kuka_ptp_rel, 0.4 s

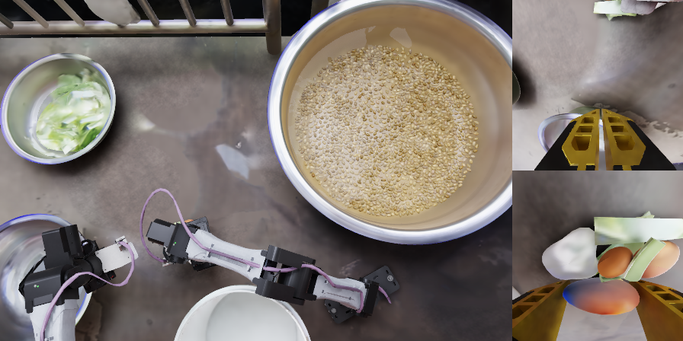R joints 44 133 109 -66 0 -35, 320 4 28, 0 1 -100, 98 -18 0, 78. L joints -14 109 103 -74 0 78, 387 215 162, 17 -4 -98, -98 3 -18, 3. Camera 192 -170 1083, 23 -5 -97, -47 -88 -7

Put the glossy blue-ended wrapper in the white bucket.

R: PTP_REL {A1 -0.61, A2 -4.63, A3 5.51, A4 -7.36, A5 -1.33, A6 -0.35}
R: GRIP(73.0)
L: GRIP(2.5)
